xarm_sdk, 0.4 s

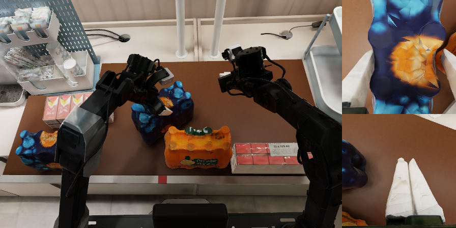R 476 -137 234, 70 29 -65, 38 -92 -1, 0. L 410 70 189, 27 -40 -87, -83 -55 -1, 84. Camera -23 3 908, 47 4 -88, -1 -100 -6
right.set_servo_cartesian([476.4, -137.3, 233.9, -179.5, -49.7, 22.0])
right.set_gripper_position(0)
left.set_servo_cartesian([409.8, 70.2, 189.0, -179.6, -29.1, -56.7])
left.set_gripper_position(732)

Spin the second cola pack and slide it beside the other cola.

right.set_servo_cartesian([476.5, -137.3, 234.0, -179.5, -49.7, 22.0])
left.set_servo_cartesian([383.3, 110.9, 186.2, -178.8, -18.3, -29.8])
left.set_gripper_position(385)
